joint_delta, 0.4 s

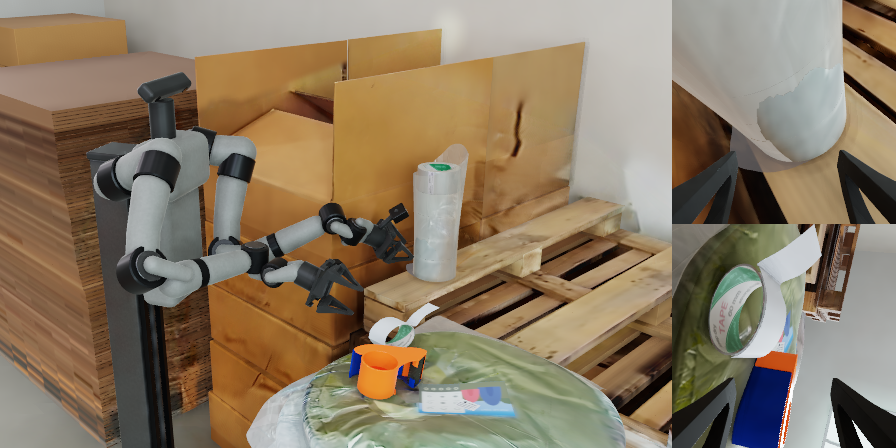R joints -25 46 -64 -128 -57 67 -17, 502 -103 125, 94 -3 -33, 34 5 94, 60. L joints 16 -25 3 -129 -47 57 1, 505 317 86, 64 59 -49, 53 -80 -27, 64. Camera 1008 -1587 874, -32 88 -34, 94 35 0

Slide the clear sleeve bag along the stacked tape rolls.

R500500500500500500500499 L505499511500511488492499
